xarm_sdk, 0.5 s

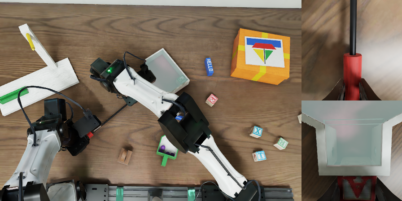R 358 71 21, 22 -26 -94, -80 -60 -2, 30. L 181 248 27, 11 -18 -98, -73 -68 4, 16. Camera 27 30 892, 33 -1 -95, 1 -100 2
right.set_servo_cartesian([358.4, 71.4, 20.8, -178.7, -19.5, -53.7])
right.set_gripper_position(259)
left.set_servo_cartesian([181.0, 247.9, 27.2, 177.4, -11.9, -46.3])
left.set_gripper_position(143)

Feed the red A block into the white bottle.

right.set_servo_cartesian([361.1, 69.5, 21.5, -178.8, -19.6, -53.4])
right.set_gripper_position(0)
left.set_servo_cartesian([193.3, 251.1, 34.0, 179.5, -12.7, -46.2])
left.set_gripper_position(0)
